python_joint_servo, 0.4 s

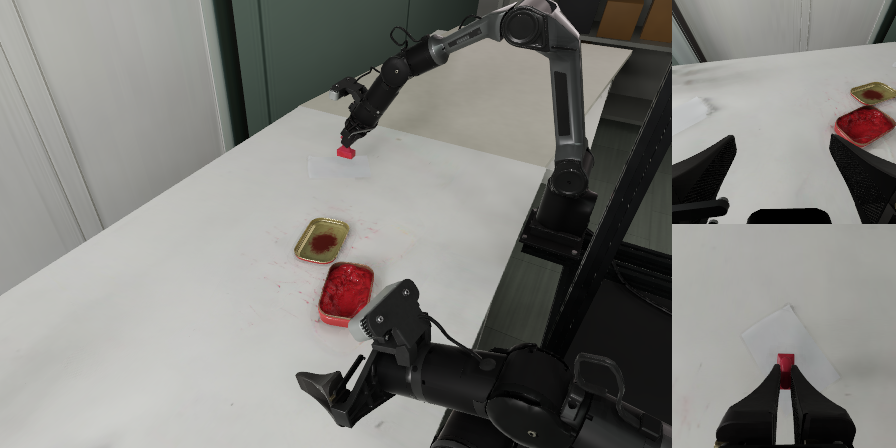R joints 1 112 -74 0 26 0, 480 -294 86, 51 0 -86, 0 -100 0, 10. L joints -6 3 -1 -4 28 4, 170 280 149, 90 -7 -44, -11 -99 -7, 100. Camera 2 567 593, 40 -68 -61, -86 -51 0
right.servo_j([0.013, 1.957, -1.295, 0.009, 0.450, 0.002])
right.gripper.move(0.010)
left.servo_j([-0.106, 0.047, -0.012, -0.072, 0.496, 0.068])
left.gripper.move(0.100)

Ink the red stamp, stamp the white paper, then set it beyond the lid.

right.servo_j([0.176, 1.974, -1.319, 0.000, 0.462, 0.016])
right.gripper.move(0.000)
